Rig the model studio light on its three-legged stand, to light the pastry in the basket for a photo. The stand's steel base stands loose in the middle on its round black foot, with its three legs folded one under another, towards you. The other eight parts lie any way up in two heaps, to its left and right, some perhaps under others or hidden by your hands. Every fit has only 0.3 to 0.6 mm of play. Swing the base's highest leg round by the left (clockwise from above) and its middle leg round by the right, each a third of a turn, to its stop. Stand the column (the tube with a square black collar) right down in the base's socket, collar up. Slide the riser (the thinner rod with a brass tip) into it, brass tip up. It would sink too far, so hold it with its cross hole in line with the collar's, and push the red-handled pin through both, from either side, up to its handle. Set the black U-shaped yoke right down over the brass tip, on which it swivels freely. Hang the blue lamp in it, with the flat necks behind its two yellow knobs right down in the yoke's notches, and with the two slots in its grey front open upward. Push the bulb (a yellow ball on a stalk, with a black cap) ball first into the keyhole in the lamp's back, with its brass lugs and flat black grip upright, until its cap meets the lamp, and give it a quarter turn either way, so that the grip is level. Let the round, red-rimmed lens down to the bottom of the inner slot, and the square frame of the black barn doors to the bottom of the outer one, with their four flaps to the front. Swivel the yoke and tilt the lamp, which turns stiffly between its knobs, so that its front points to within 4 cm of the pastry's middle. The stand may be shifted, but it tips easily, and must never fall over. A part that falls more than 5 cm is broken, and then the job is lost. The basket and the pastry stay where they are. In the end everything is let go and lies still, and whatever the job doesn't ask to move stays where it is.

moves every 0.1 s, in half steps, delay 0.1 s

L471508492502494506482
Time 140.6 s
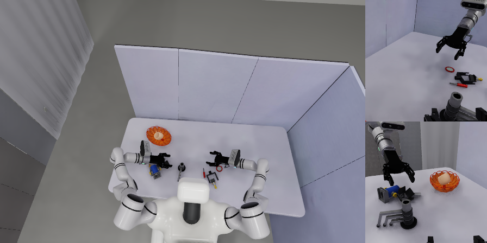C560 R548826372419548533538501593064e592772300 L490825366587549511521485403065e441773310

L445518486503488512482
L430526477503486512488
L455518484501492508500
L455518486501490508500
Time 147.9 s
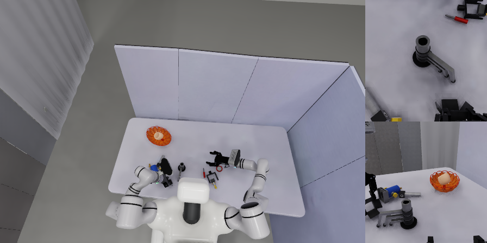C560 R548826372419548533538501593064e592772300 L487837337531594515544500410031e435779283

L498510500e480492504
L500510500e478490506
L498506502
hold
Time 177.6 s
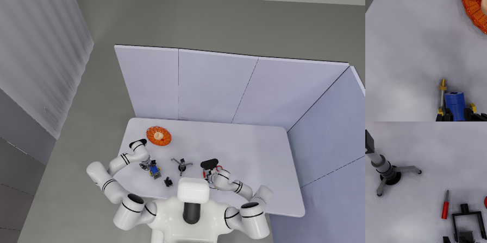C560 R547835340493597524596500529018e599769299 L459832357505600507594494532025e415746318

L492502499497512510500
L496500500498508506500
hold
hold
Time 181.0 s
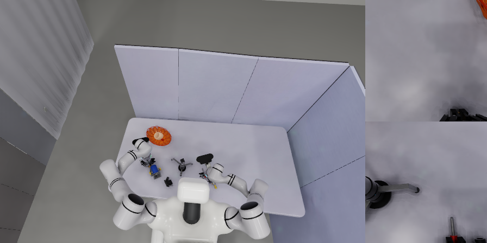C560 R544851354492596526596500529010e595767306 L454851368500600504597499526007e425753322

R500478500 L489498491
R500456500 L478496482
R498442506 L472482478
R500442506 L475468482
R500464506 L483466489
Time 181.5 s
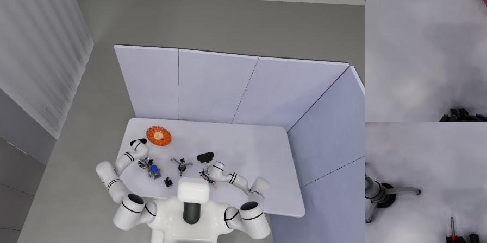C560 R544843353492597525596500529010e596766308 L451849364500600504597499525007e421752320

R498488504 L487474493
R500498502 L494478496
R498498502 L496482498
R498498502 L496486498
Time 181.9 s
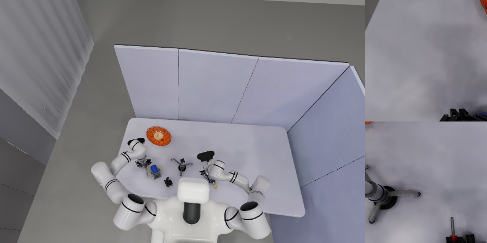C560 R544840353492597525596500529010e597764309 L449843363500600504597499525007e418749319

R498498502 L498488498
L498488498
L498488498
L498488500
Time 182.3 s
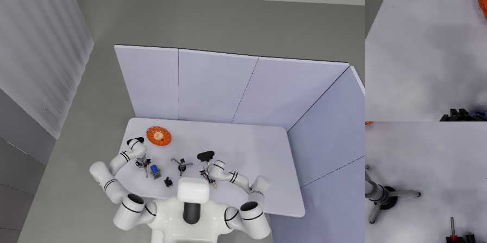C560 R544840354492596525596500529010e597764309 L449841363500600504597499525007e417748319

L500492500
L500496500
hold
hold
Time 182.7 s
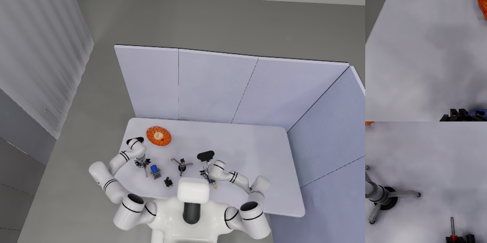C560 R544840354492596525596500529010e597764309 L448840363500600504597499526007e416747318

hold
R476484496495496514491 L516486501505510490493
R449466490490494527491 L532474501510522479493
R441460487489494533491 L536470501514524477493
R443460484489492533491 L534472499516522477493
R445460486489492533491 L536470499516524477493
